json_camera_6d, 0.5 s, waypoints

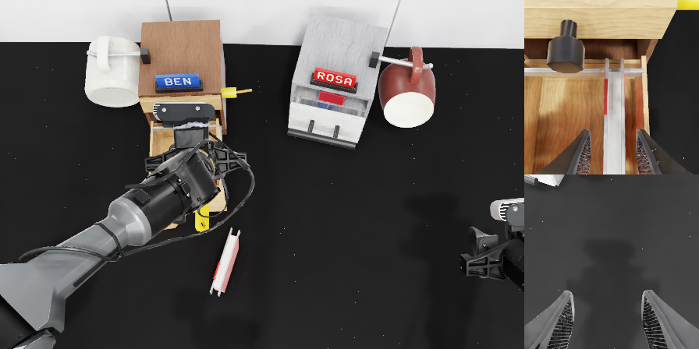R 305 78 727, -8 -29 95, 99 -11 5, 44. L -97 -33 869, -3 -19 98, 100 -5 2, 30. Camera 884, 0 -40 -92
{"right": {"position": [0.305, 0.078, 0.727], "rotation": [-0.094, -0.951, -0.295, 0.993, -0.113, 0.046], "gripper": 0.044}, "left": {"position": [-0.097, -0.033, 0.869], "rotation": [-0.044, -0.980, -0.192, 0.999, -0.049, 0.024], "gripper": 0.030}}

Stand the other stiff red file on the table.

{"right": {"position": [0.305, 0.078, 0.727], "rotation": [-0.093, -0.951, -0.295, 0.993, -0.111, 0.047], "gripper": 0.044}, "left": {"position": [-0.097, -0.037, 0.887], "rotation": [-0.033, -0.978, -0.204, 0.999, -0.038, 0.018], "gripper": 0.029}}
